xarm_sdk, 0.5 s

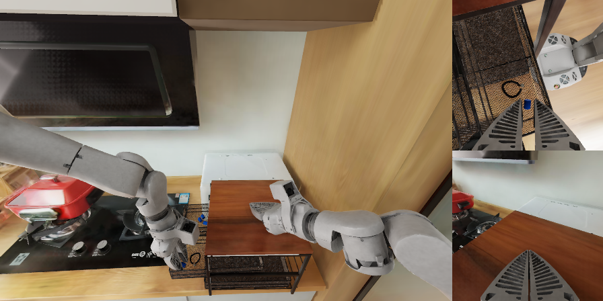R 493 -68 279, 72 42 -55, 51 -86 1, 0. L 389 166 127, -1 -14 -99, -97 25 -3, 22. Base. Camera 57 27 748, 87 -1 -50, 0 -100 1
right.set_servo_cartesian([492.6, -67.6, 279.1, 178.6, -56.5, 31.8])
right.set_gripper_position(0)
left.set_servo_cartesian([389.2, 166.0, 127.0, -178.5, -8.2, -104.5])
left.set_gripper_position(157)
base.move(0.0, 0.0, 0.0)

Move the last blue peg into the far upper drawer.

left.set_servo_cartesian([388.4, 164.5, 135.1, -178.5, -8.2, -105.0])
left.set_gripper_position(0)
base.move(-0.1, 0.0, 0.0)
